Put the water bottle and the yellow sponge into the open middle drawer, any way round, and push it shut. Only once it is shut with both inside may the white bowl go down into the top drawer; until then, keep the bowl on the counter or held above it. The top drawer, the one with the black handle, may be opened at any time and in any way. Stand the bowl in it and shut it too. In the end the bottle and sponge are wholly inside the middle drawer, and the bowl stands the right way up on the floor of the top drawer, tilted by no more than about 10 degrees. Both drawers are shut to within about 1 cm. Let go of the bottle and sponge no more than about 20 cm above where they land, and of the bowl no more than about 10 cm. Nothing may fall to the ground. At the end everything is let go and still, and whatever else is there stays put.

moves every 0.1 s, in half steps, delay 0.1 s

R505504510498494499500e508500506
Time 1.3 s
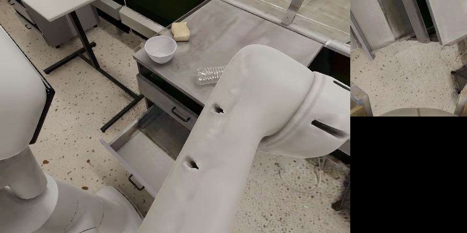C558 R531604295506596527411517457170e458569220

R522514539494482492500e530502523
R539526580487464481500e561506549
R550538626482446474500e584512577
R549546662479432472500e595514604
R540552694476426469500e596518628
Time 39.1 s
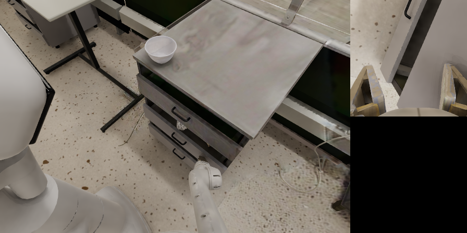C558 R529747322501590543477542412099e514619228

R503498505500500500480
R495498496500500500480
R491498489500500500489
R491496489
R495496496
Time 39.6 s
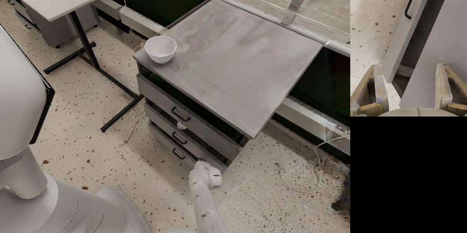C558 R528747321501590543477542412080e513619228

R495494496503500500475
R494492495503500500475
R496492492500500500486
R497492495
R494494495
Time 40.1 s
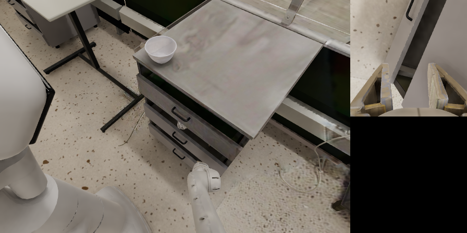C558 R527746320500590544477542412055e512618226

R494494495
R498494496
R498484496501502498481
R494474495501500498481
R497478497501500498489
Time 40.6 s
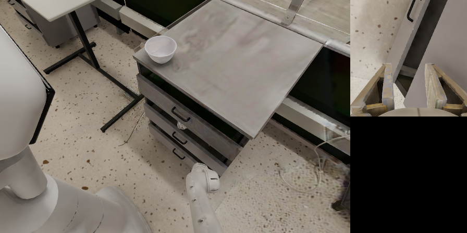C558 R525744318501590544477543412038e511616225

R501488498
hold
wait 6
R498492506e498492506
R493470518500502500500e490472518
R487440534500506500500e478444532
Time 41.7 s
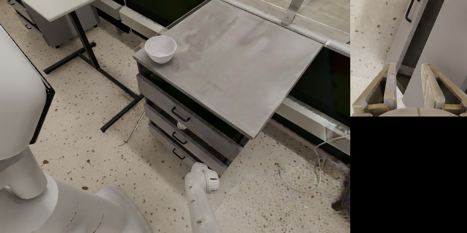C558 R524740319501590544476543413036e507610226

R480410548500510500500e462418541
R469386558501512498500e444400544
R460368563504514498500e425390542
R450360562505516497500e409388536
R442358559508516496500e397394523
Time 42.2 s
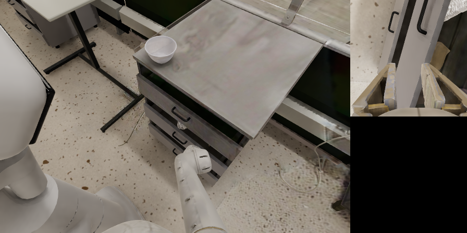C558 R514713333505589545462544418036e493590234

R433360554511516496500e391406507
R433368542513518498500e390422491
R432380534514516499500e395438479
R440394525514516499500e405454469
R449412517514514499500e423470467
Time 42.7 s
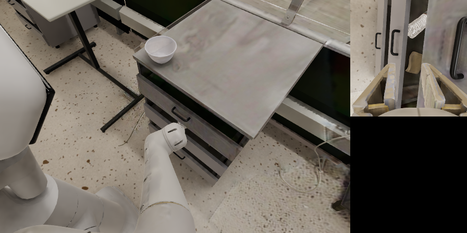C558 R497683343512584553449551431036e470572234

R461436509513510500500e442482469
R475462505507504501500e466490482
R492484504e488496492
R500494503
hold
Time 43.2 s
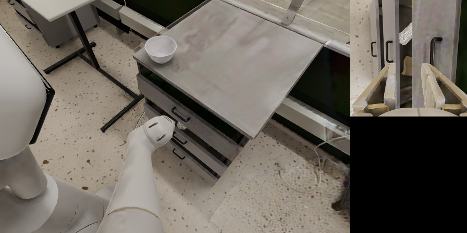C558 R492674344514581557446555436036e461568229

hold
hold
R509500511
R516504519
R517508523
R511506515
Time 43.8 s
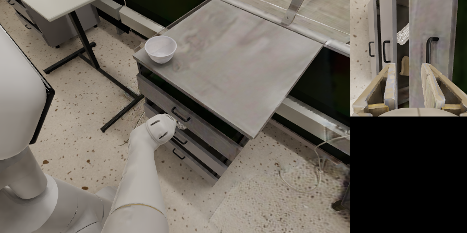C558 R494674347515581557446555436036e463568231

R511504515500500500495
R517504520500500500495
R519506524
R511506515
R511508515
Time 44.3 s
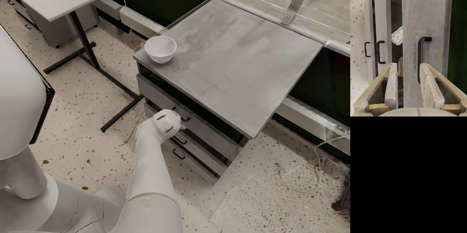C558 R497675351514581557446555437032e468569235

R517508520
R516508524
R510506516
R508512515
R510516516
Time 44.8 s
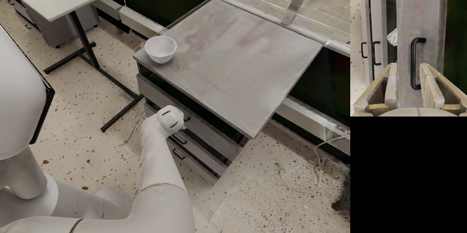C558 R501676355515581557446555437032e473571239

R507522519499500502494
R506524518499500502494
R504516511500500500471
R502508504500500500473
R500504500499500502487
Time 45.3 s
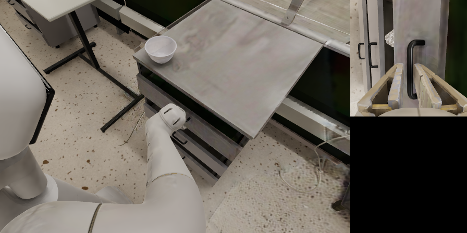C558 R502679359515580558446555437009e476572243

R498506499499500502492
R498506499500500500492
R498506499500500500492
R489506488
R483506480
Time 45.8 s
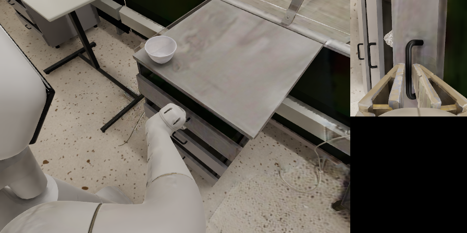C558 R502679359515580558445555437009e476572242

R476504472
R476504472
R480504478
R481504479
R478504476
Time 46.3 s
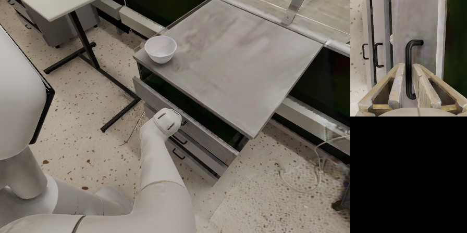C558 R497679354515580558445555437009e472571238

R477504475
R477504475
R477504475
R477504475
R477504475
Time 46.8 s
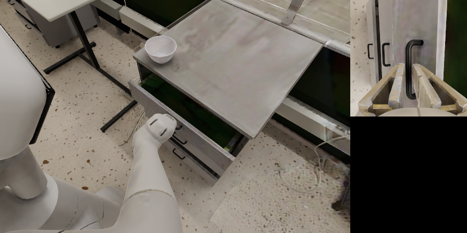C558 R492679348515580558445555437009e467569234

R475504474
R475504474
R477504475
R477504475
R477504475
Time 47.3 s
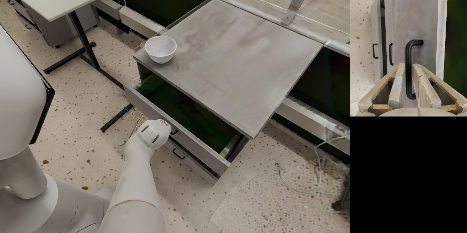C558 R487679343515580558445555437009e461568230

R475504474
R475504474
R477504475
R477504475
R477504475
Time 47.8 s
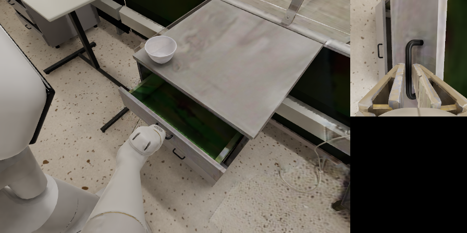C558 R483679337515580558445555437009e454567226

R477504475
R475504474
R477504475
R477504475
R477504475
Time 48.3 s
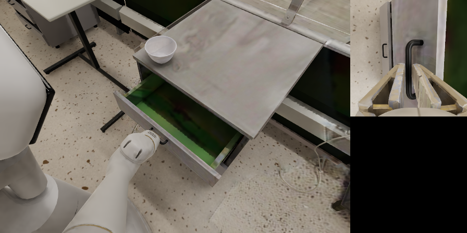C558 R478679332515580558445555437009e446567222

R475504474
R477504475
R477504475
R477504475
R477504475
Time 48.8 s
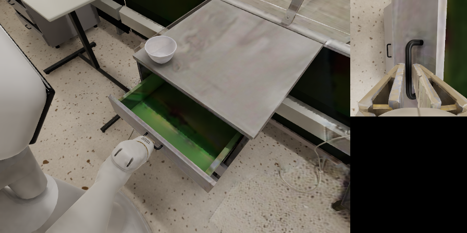C558 R472679326515580558445555437009e437567217

R477504475
R477504475
R485504484498500499515
R494504492498500499515
R500502497498500499511
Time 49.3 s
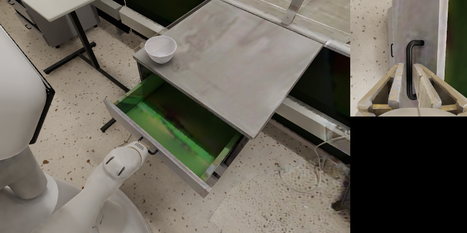C558 R469680322515581557445555437022e431567214

R500500500
hold
hold
R498488496502500501511
R495478488502500501511
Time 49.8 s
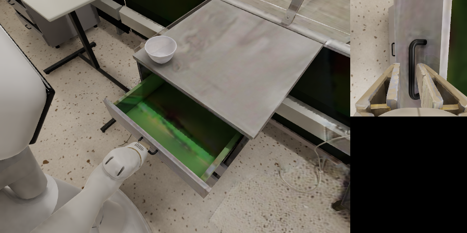C558 R468680321514581557445554436027e430568213

R498474487501500498506
R499472492501500498512
R499470492501498498511
R498472493501498498506
R498470499501500498509
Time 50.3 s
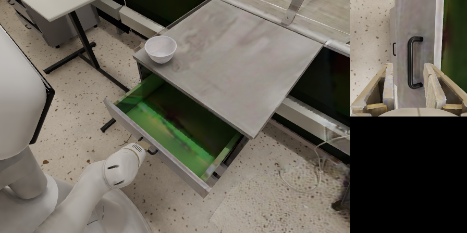C558 R467674318514581557445554436043e428572204

R500468500501500498509
R499468504501500498505
R500468503501500498508
R500468503501500498508
R500472503
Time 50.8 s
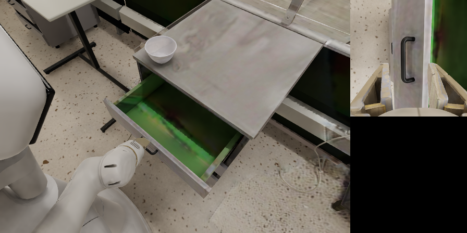C558 R468667318515581556445554436059e427575198

R500484503
R500494503
hold
hold
R496494507500498500500e507500501
R488484524499492502500e523496509
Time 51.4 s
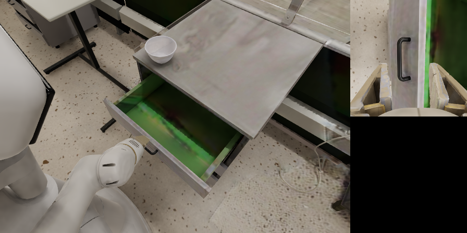C558 R467665318514581557446555436059e429575198

R480474546497486503500e546488523
R473460566496478505500e569482540
R469446583495472506500e587478555
R474434596493470505500e600476571
R483428606492468504500e605478589
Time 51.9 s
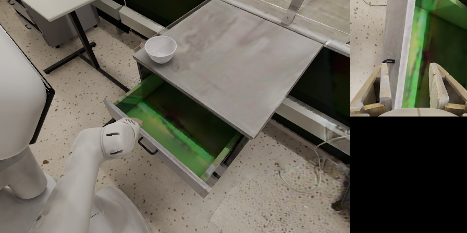C558 R461653335501584555459550424059e444572209

R498422614493468502500e608480605
R514424619493470499500e603484619
R528428621491472495500e594488630
R543436623490474494500e584492639
R552446621489476491500e571498645
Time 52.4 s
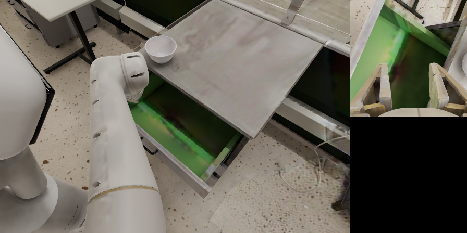C558 R466632363491588547483545412059e467568236

R556456616488480490500e557502643
R554466609488482487500e540506639
R551474598489484485500e526508627
R548482583489490485500e517512609
R542490565491494489500e512512591
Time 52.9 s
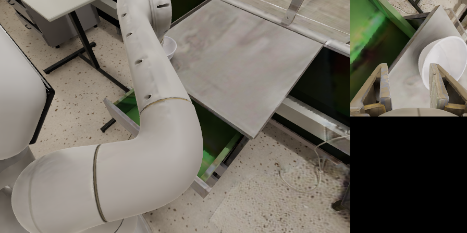C558 R481622387496593537502537407059e477569265

R528496547494494492500e506508568
R518498528495496493500e501506543
R507500514e499502520
R503500505
hold
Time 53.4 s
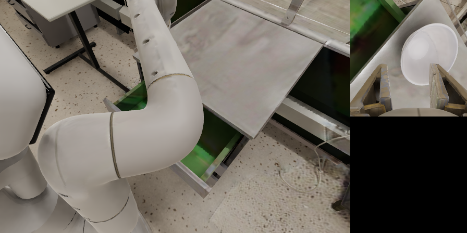C558 R484622394498594533506533406059e479570277

hold
hold
R500512503
R500524506
R500532506
R500530506499502502490
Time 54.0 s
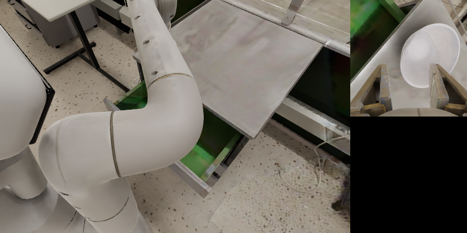C558 R484625395498594533507533406059e479571277

R500528506500502500490
R500526506500500500494
R502524504500500500489
R500524506500500500490
R499522504500500500494
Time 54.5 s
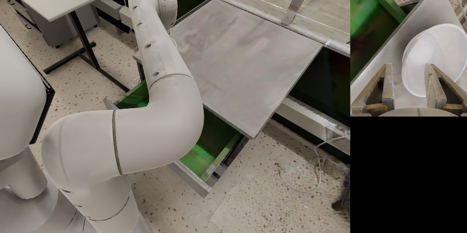C558 R485631396498594534506534406041e479571278

R500518503
R502510501500500500460
R500506500500500500460
R500502500500500500475
R500502500500500500494
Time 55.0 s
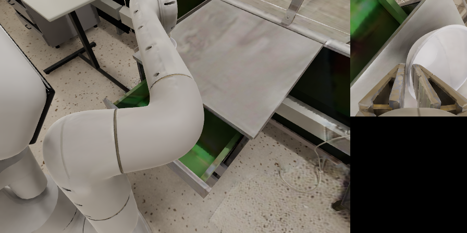C558 R485633396498594533506533406007e479571279

R500502500500500500493
R500500500500500500493
R500488497
R500478494
R498474496
R501470496
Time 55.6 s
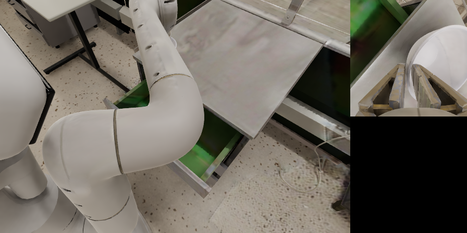C558 R485631396498594533506533406007e479571278

R501466496
R501472496
R498484499
R500492500
R500494500
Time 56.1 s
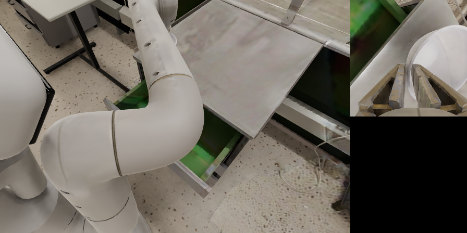C558 R485627395498594533506533406007e479571277

R500494500
R500494500
R500494500
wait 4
R492502472499494502493e501496474
R471504407499480504493e495490410
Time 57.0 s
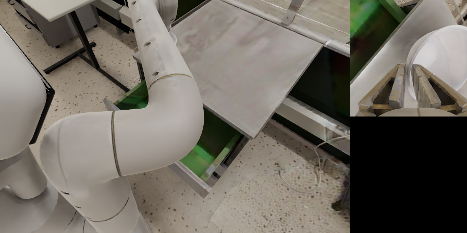C558 R484627393497594533508533406007e477570270

R448508335502466504493e479484336
R435510298504462498493e452486297
R431514313504466495493e434492312
R452516371502480494493e439496374
R487510441e467498446
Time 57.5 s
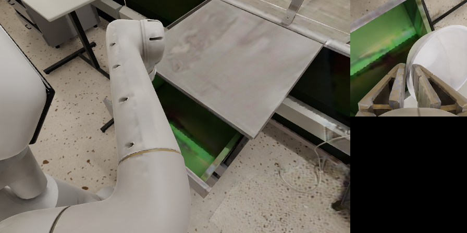C558 R469631352488594531535533413007e470568241

R496504486
hold
hold
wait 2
R513524503e504500508
R549586505497496497493e512502523
